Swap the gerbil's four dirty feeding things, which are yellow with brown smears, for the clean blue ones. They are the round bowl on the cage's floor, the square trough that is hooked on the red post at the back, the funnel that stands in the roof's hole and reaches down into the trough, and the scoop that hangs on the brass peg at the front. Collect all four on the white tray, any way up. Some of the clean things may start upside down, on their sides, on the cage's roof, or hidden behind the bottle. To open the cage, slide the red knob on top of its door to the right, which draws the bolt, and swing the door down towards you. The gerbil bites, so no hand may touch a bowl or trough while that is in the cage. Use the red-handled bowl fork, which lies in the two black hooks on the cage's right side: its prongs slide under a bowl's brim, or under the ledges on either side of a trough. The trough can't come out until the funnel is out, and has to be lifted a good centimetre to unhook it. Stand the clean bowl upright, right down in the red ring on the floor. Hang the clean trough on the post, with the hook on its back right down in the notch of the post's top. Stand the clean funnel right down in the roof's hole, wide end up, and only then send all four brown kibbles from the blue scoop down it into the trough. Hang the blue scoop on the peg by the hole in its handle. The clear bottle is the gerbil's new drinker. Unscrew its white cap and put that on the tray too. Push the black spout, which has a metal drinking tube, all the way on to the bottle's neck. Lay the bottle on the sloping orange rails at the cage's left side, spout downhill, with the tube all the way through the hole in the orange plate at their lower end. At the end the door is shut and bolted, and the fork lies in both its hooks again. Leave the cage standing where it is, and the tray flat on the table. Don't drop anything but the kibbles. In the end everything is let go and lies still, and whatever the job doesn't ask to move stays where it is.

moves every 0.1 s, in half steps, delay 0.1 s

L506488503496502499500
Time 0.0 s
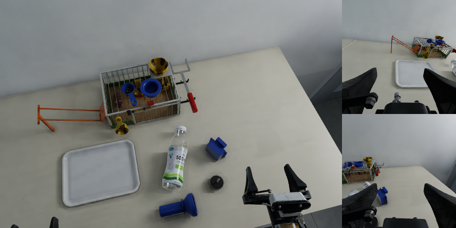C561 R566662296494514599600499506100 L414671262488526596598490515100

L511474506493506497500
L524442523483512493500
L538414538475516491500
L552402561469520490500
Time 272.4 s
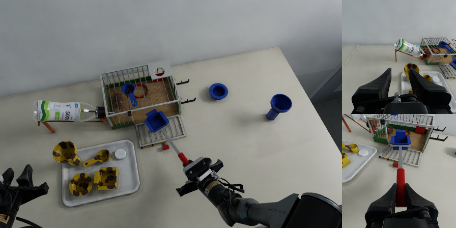C561 R514698310456558569584499554018 L405653292482546587598501519040

R481514576494530497490
R477516575494530497490
R475512579494528497490
R473510578494526499490
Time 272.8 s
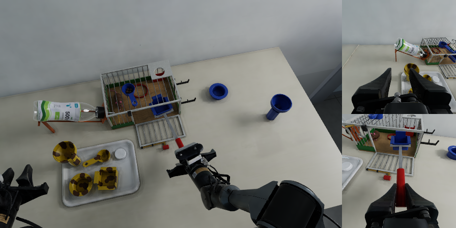C561 R510698323469558575592498540018 L405653292482546587598501519040

R479508559496518499490
R478508551496514501490
R476508548496512501490
R477508546494510501490
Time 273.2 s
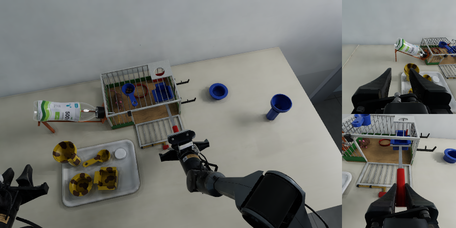C561 R507698334477558579596498530018 L405653292482546587598501519040

R480508539494506501490
R484508532494502501490
R486510522494498501490
R486510518494498501490
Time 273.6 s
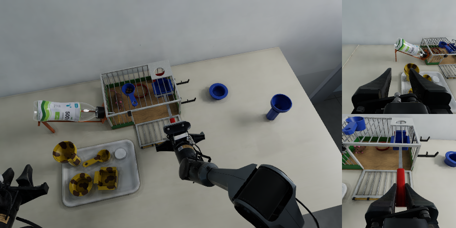C561 R504698341480558579597498526018 L405653292482546587598501519040

R487510516
R486508518
R489506516
R492508511
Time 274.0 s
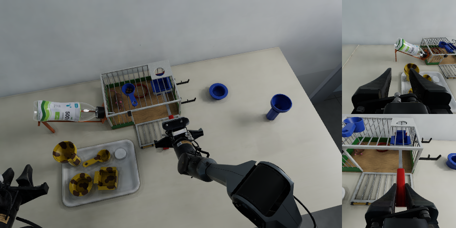C561 R503698344479559578596498527018 L405653292482546587598501519040

R492506511
R490506512497502504490
R490506510
R491506504
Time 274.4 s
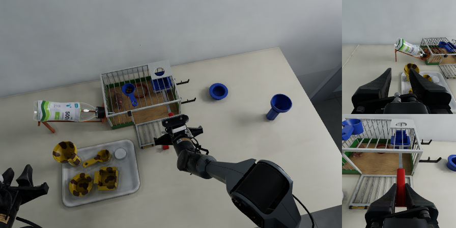C561 R503697346480559578596498526018 L405653292482546587598501519040

R493508503
R493508503
R493508503
R493506503
R494506501
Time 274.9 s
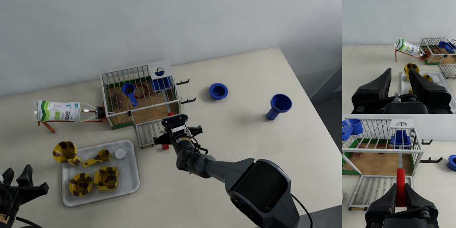C561 R503698346480559579597498526018 L405653292482546587598501519040

R496504499
R498504498
hold
hold
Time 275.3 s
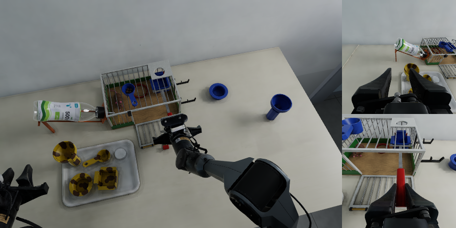C561 R502698346479559578597499526018 L405653292482546587598501519040

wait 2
R498500502
R497500504
R496500509
R497498516
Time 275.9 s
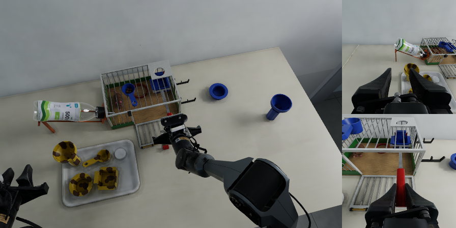C561 R502699346479559578597500526018 L405653292482546587598501519040

R498498520
R498498520
R499498516
R498498512
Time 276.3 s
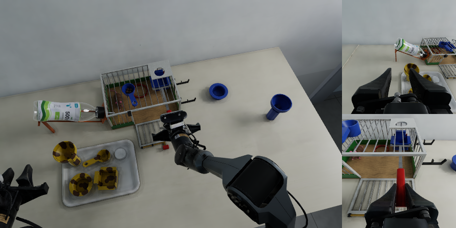C561 R502699349479559578597501525018 L405653292482546587598501519040

R499498506
R499498504502498498490
R500500502
R500502502
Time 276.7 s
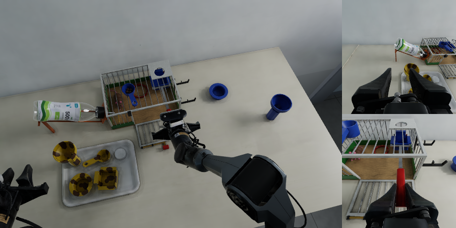C561 R501699350479559578597501525018 L405653292482546587598501519040

R499508504504500501490
R499512504
R500516502
R502516500
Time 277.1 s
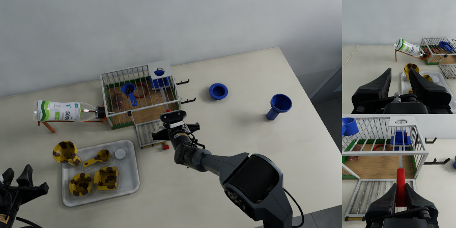C561 R501701350479559578597502525018 L405653292482546587598501519040

R502510500
R502510498
R502512498
R503512496
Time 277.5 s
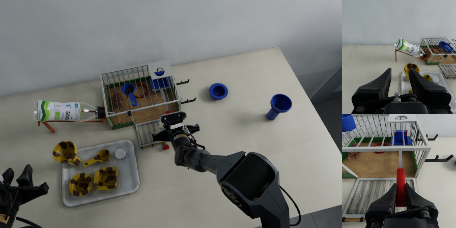C561 R501703350479559578597502525018 L405653292482546587598501519040

R501512496503498496490
R501512494
R503510494
R503508496
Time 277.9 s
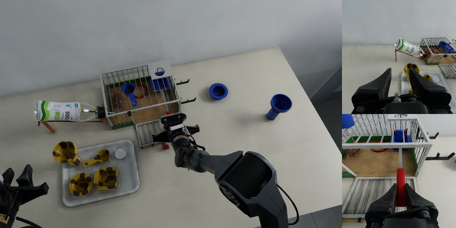C561 R501705350479559578597501525018 L405653292482546587598501519040

R501506496
R501504496
R501504496
R501504496
R501504496
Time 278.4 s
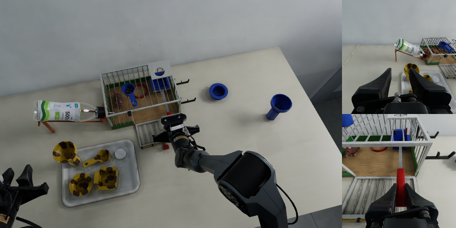C561 R501705350479558578597501525018 L405653292482546587598501519040

R501502496
R499502496
hold
hold
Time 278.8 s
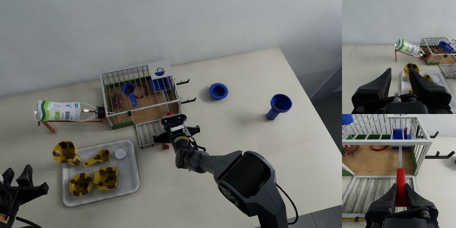C561 R502705350480558579597500525018 L405653292482546587598501519040

hold
R501500496
R503498494
R503498486
R504496480
R505494474
R503490472502502502490
